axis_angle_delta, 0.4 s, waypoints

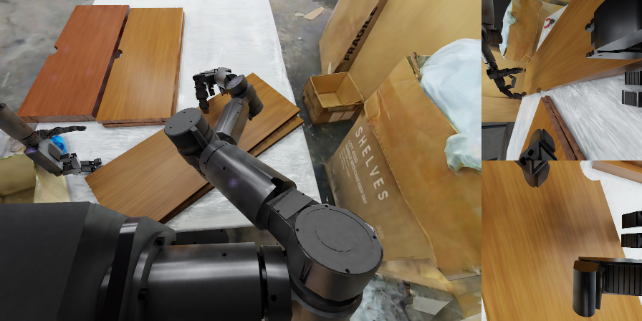R 612 -213 126, -40 10 -91, -89 18 41, 123, tips -62 -29 152, -102 -169 146, -77 -189 143, -6 -90 63. L 420 229 109, 62 -75 -23, -55 -21 -81, 122, tips -61 50 146, -92 187 128, -70 213 122, -11 105 32. Camera 27 -297 758, 44 -4 -90, -4 -100 2

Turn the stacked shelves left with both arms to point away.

right position: 1.8 0.7 -1.5; rotation: -0.01 -0.26 0.97 6.6; gripper: 12.4; thumb: 0.0 0.0 0.0; index: 0.0 0.0 0.0; middle: 0.0 0.1 0.0; ring: 0.0 0.0 0.0
left position: 0.0 0.0 0.0; gripper: 12.4; thumb: 0.0 0.0 0.0; index: 0.0 0.0 0.0; middle: 0.0 -0.1 0.0; ring: 0.0 0.0 0.0
